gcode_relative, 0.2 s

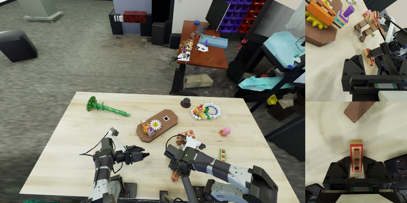R 102 -79 24, 0 0 -100, -42 -91 0, 31. L 176 116 135, 34 -90 -26, -53 -41 74, 57. Camera -58 76 865, 63 1 -78, 4 -100 2

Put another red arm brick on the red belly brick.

T1 G91 G1 X0.8 Y0.0 Z2.2 A0.0 B0.0 C0.0 S0.0
T2 G91 G1 X0.0 Y0.0 Z0.0 A0.0 B0.0 C0.0 S57.8
